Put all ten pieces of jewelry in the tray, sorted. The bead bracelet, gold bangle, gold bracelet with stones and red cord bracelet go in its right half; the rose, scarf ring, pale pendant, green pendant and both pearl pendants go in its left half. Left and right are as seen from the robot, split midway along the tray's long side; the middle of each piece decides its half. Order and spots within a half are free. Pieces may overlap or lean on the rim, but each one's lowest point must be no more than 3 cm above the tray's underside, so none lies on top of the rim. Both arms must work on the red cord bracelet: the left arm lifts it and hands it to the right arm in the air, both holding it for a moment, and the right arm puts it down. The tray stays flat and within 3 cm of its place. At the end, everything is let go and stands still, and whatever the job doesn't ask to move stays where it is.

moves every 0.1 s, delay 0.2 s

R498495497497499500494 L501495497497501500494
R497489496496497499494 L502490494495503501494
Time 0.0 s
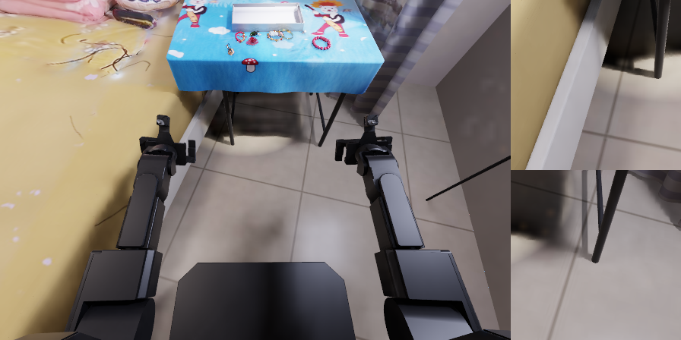C560 R578627350513552585599484495099e580604232 L437628350490554584599515502099e431605233

R495477493493494498489 L505478490491506502489
R493469490489492498489 L504467486487508503489
R494462490489491497489 L505459487487510503489
R493461491490491497489 L507456490488510503489
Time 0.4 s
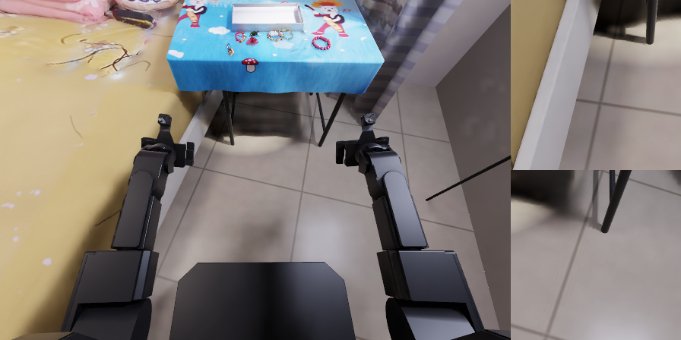C560 R576626345508567574599483504084e583604233 L438627344494570572599515493084e428603234

R491458495490490497489 L507456491488510504489
R491458495490490497489 L508459489487510503489
R493460495490491496489 L507461489487510503489
R492462493489491497489 L507462489487510503489
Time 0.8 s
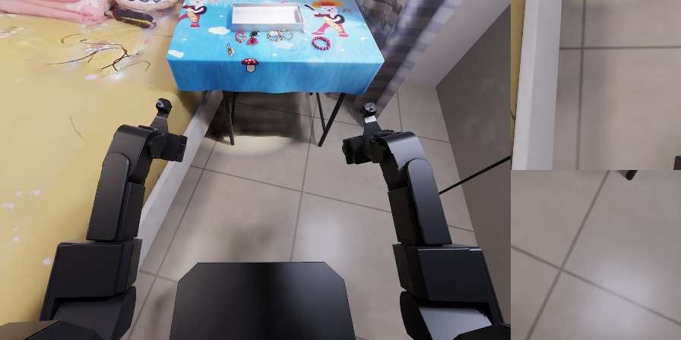C560 R572617338502582557597484520068e589600237 L441615338501585552596514476068e418597241

R491463493489490497489 L507463488487510504489e393407553
R493463494490490497489e594422548 L494465484486513513489
R501465491488489492489 L500465481483513509489
R506467488487488489489 L507467480483514507489e465398551
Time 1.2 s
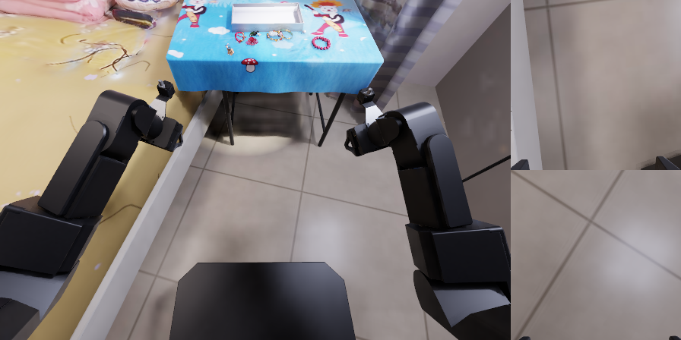C560 R565607333492592538594494533050e602588249 L443602333505595532593508463050e397575257

R495468487487488492489 L505469483485513507489
R487472485486488495489e520416545 L503472484485511506489
R494475489490490495492 L503482488490507504493
R502479495494494496500 L498489495496504504500
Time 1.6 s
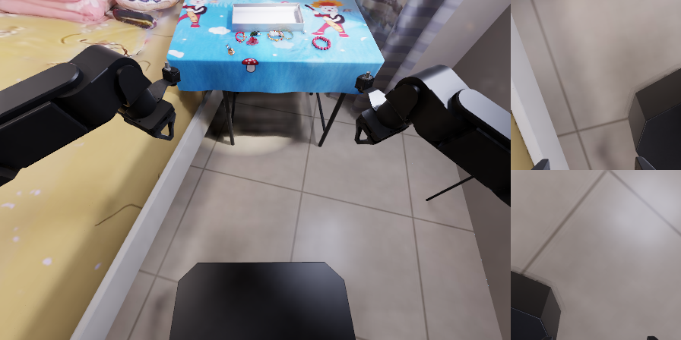C560 R563597327496599515588496548033e625555267 L448591326504600506585500447033e384542274

R498489494494496498500e502468512 L499497493496502501500e499481504
R499492494495496498500 L499499493496502501500
R502487499498498499500 L498494498
R503492498498499499500 L499497497
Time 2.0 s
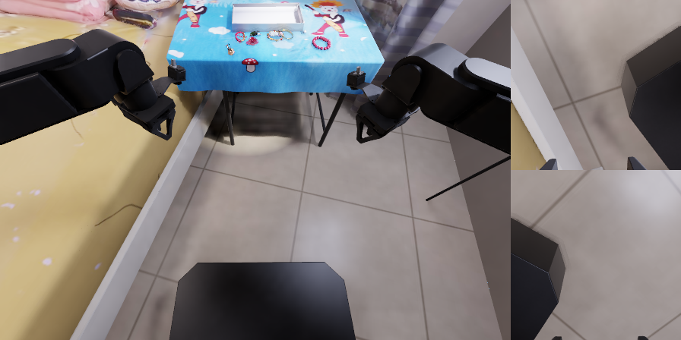C560 R562592325499600505584498555030e626539276 L448588325500600501583500444030e384532278

R502492498498498499500e501477506 L500497497e500480504
R501490497497498499500e500476507 L500497497e500475505
R503489499498498498500 L496495499
R502492500 L499499496
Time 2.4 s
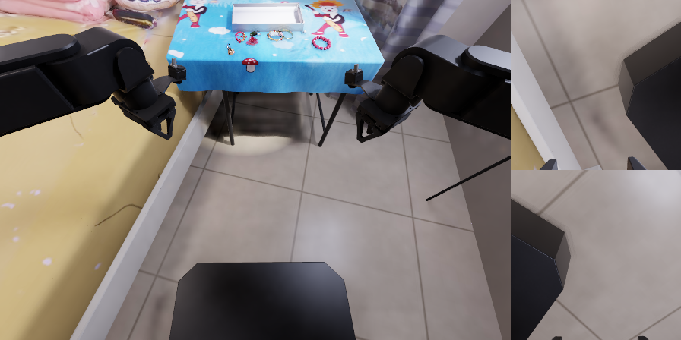C560 R562589324499600501582500557030e626534278 L448588325500600501583501444030e384528280

R502497500e501492500 L500501494
R502497500 L500500495
R503495501 L500500495
R503496501 L500500495
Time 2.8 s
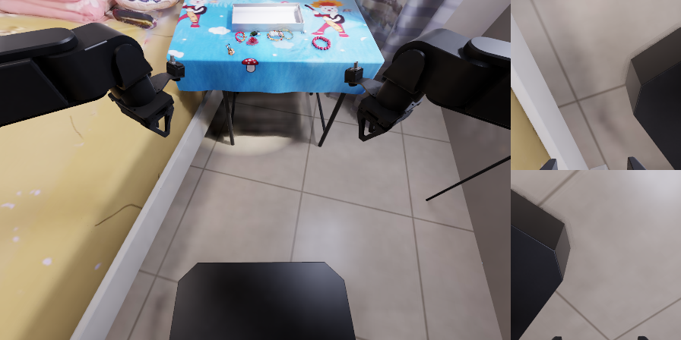C560 R562589323500600499582501558030e626531279 L448587325500600502583501444030e384525280

R503496501 L500500495
R503496501 L500500495
R503496501 L500500496
R503496501 L501500498
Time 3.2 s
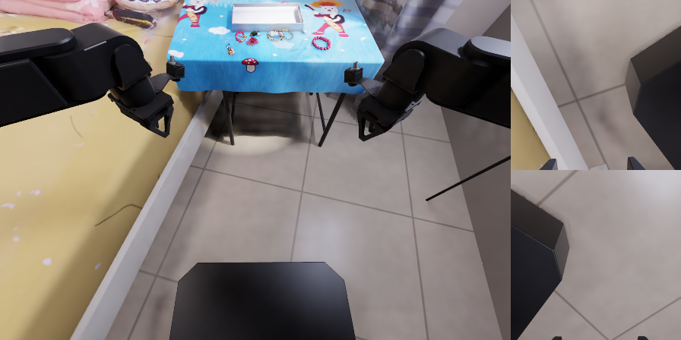C560 R562588323500600499582501558030e626530279 L447587325500600501583501444030e384525280

R502497501
R501498500
hold
hold
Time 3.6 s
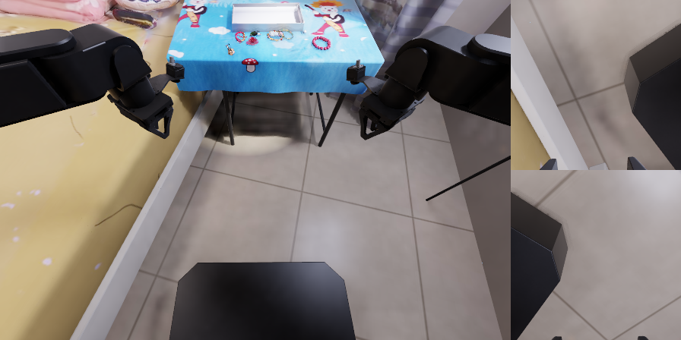C560 R563588323500600499582500557030e626529280 L448587324500600501582500443030e384524280

B505500499
B510499500
B515499500
B519499500
B520499500
B521499500
B520498500
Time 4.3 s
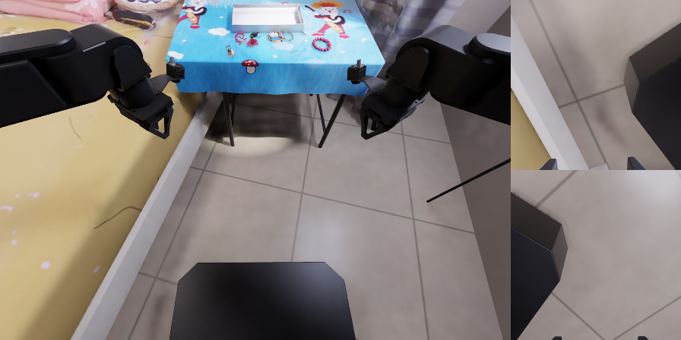C560 R563590327500600500582500558030e627532283 L448590326500600501583500444030e385527282

B520498500
B520498500
B520498500
B521498500
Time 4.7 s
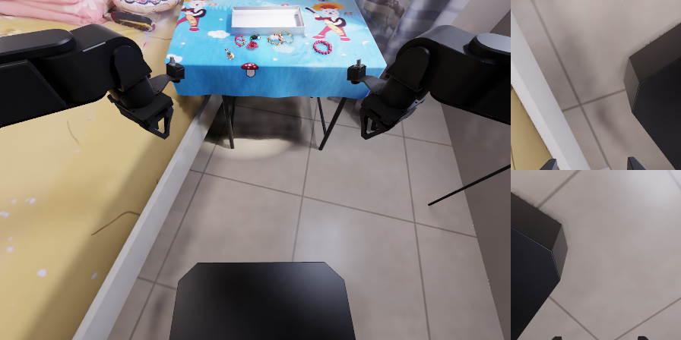C560 R565589327500600500582500557030e629530282 L450588327500600501582500443030e387526283

B521498500
B521498500
B521498500
B520498500
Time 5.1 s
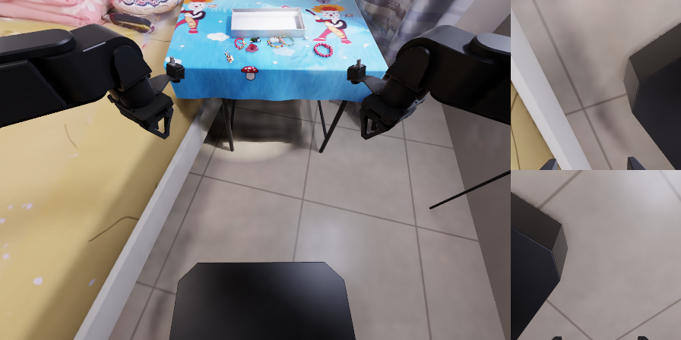C560 R563591326500600500582500557030e627533282 L448591327500600501582500443030e385528283

B520498500
B520498500
B520498500
B520498500
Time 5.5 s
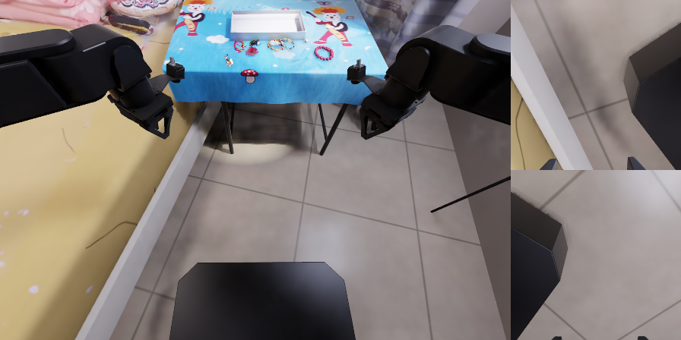C560 R565590327500600500581500558030e629532283 L450590327500600501583500444030e387527282

B521497500
B521497500
B521497500
B521498500
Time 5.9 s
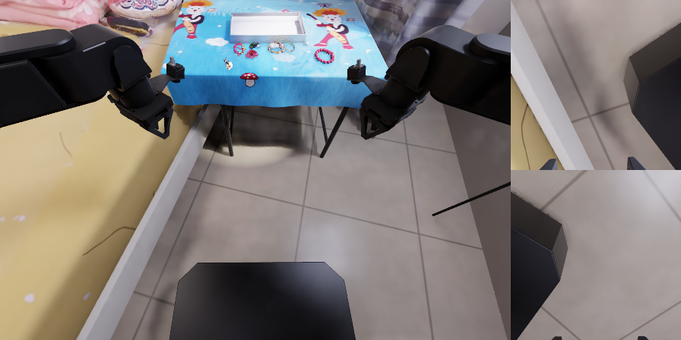C559 R565589327500600500582500558030e629531283 L450589326500600501583500444030e387526282

B520498500
B520498500
B520498500
B520498500
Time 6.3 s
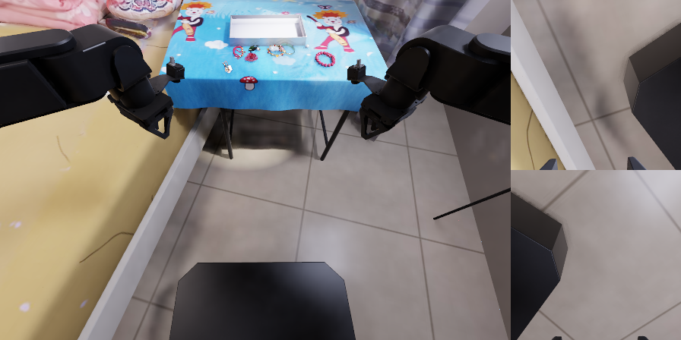C560 R562591324500600500582500558030e626533280 L447591324500600501583500444030e384528280

B521498500
B521498500
B521498500
B521498500
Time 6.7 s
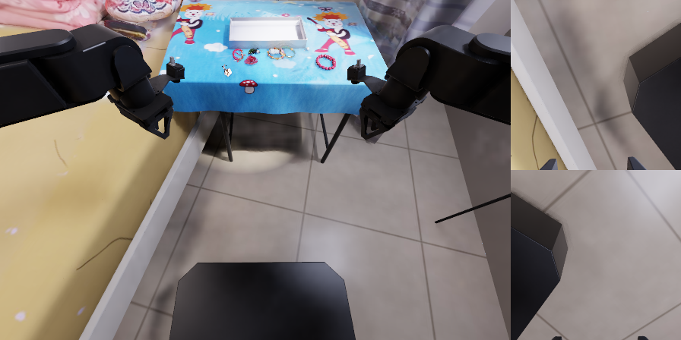C560 R564593324500600500582500558030e628535280 L449593324500600501583500444030e386530279

B520498500
B520498500
B520498500
B520497500
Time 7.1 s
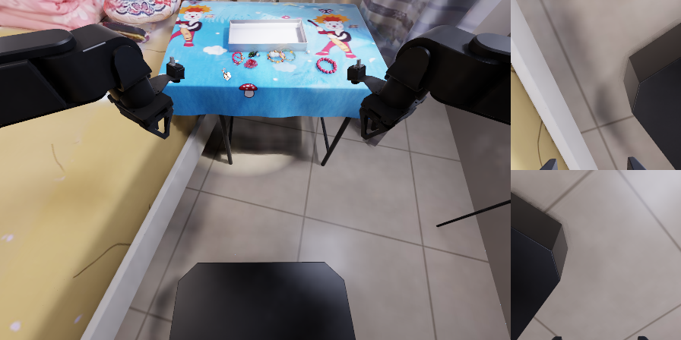C561 R564593321500600500582500557030e627535277 L449593323500600501582500443030e385530279

B520497500
B521497500
B521498500
B521498500
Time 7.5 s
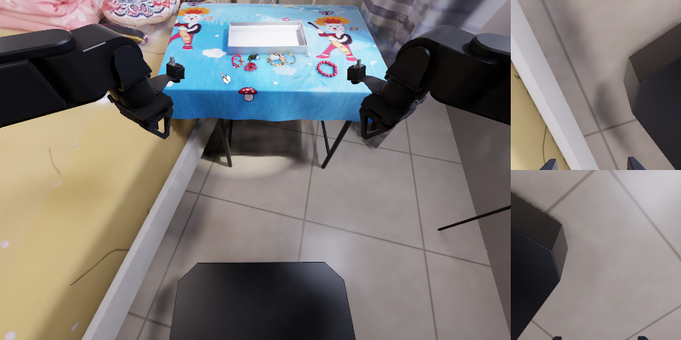C561 R563590324500600500581500558030e627532280 L448590323500600501583500444030e385527278

B521498500
B520498500
B520498500
B520498500
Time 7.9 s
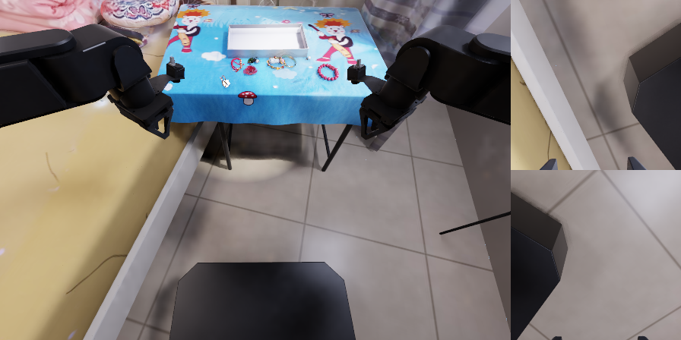C560 R567591323500600500582500558030e631533279 L452591322500600501583500444030e389528278

B520498500
B520498500
B521498500
B521498500
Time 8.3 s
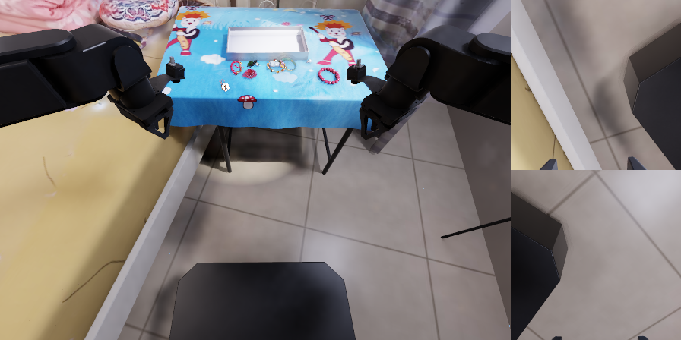C560 R563588325500600500582500558030e627530281 L448588325500600501583500444030e385525280

B521498500
B521498500
B520497500
B520497500
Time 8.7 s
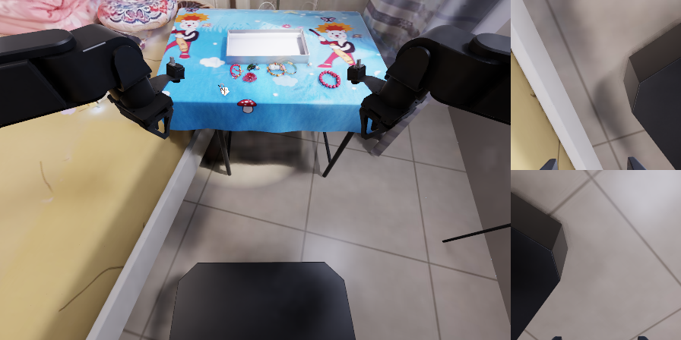C560 R566588324500600500582500557030e629529279 L451587325500600501582500443030e387525281

B520497500
B520498500
B520498500
B521498500
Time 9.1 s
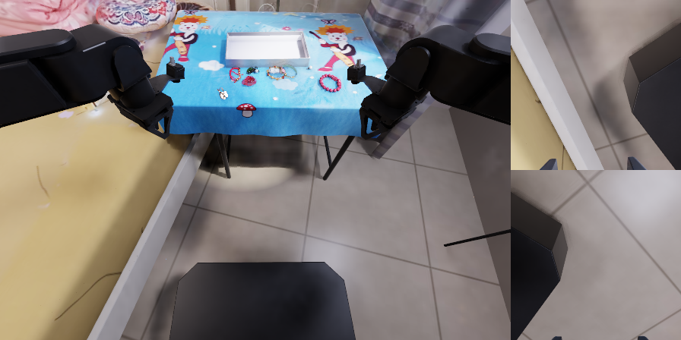C560 R560590331500600500581500559030e624532288 L445590329500600501583500445030e382527284

B521498500
B521498500
B521498500
B520498500
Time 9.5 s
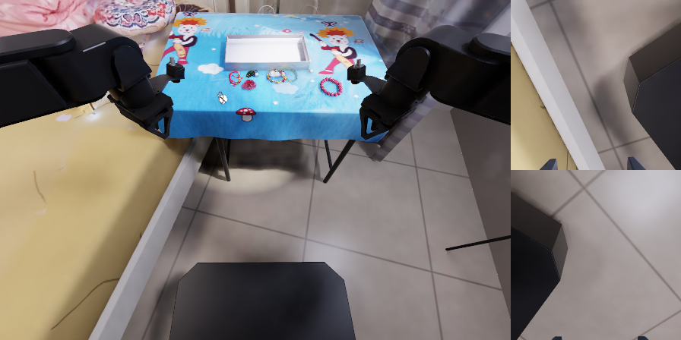C560 R565589327500600500582500558030e629531283 L450589327500600501583500444030e386526283

B520498500
B520498500
B520498500
B521498500
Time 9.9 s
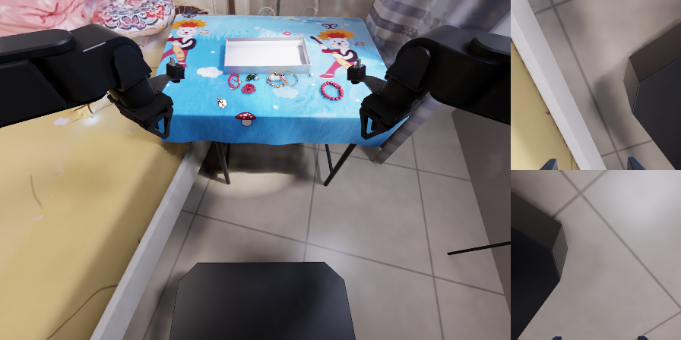C561 R565590328500600500582500557030e629532284 L450590328500600501582500443030e387527284

B521498500
B521497500
B521497500
B520497500
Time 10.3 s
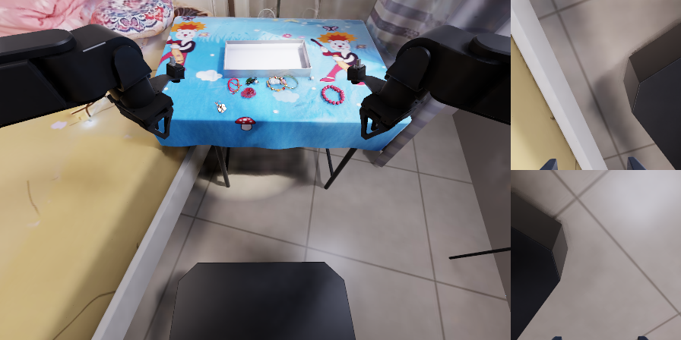C560 R562589326500600500582500558030e627531282 L447589326500600501583500444030e384526282

B520498500
B520498500
B520498500
B520498500
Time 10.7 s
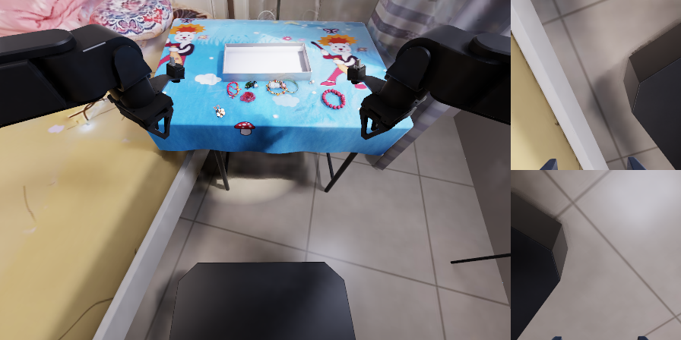C560 R563591321500600500582500558030e627532277 L448590321500600501583500444030e385528277

B521498500
B521498500
B521498500
B521498500
